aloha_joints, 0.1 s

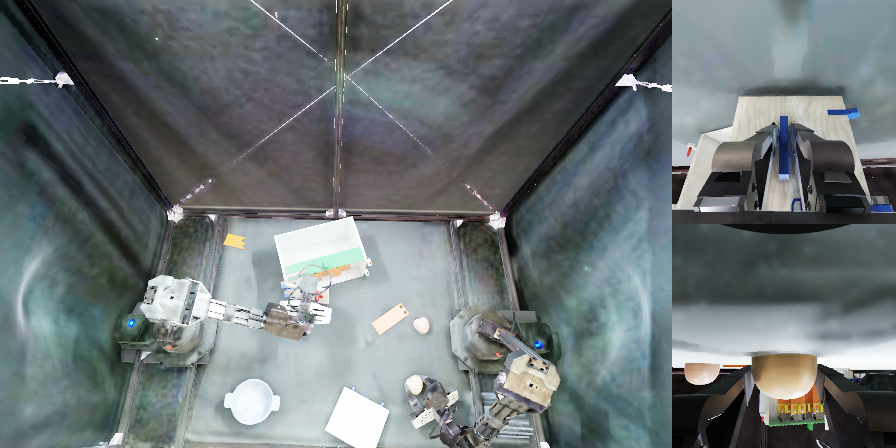R joints 66 25 38 -46 77 158, -137 -251 20, 74 44 -50, -51 86 0, 45. L joints -5 14 20 40 60 -109, 90 76 70, 57 -8 -82, 13 99 0, 8. Camera -238 6 1242, 46 0 -89, 2 -100 2
[-0.085, 0.252, 0.347, 0.706, 1.055, -1.907, 0.13, 1.161, 0.440, 0.657, -0.806, 1.343, 2.764, 0.74]

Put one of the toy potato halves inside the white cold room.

[-0.118, 0.169, 0.466, 0.747, 0.938, -1.809, 0.00, 1.161, 0.440, 0.657, -0.806, 1.343, 2.764, 0.63]
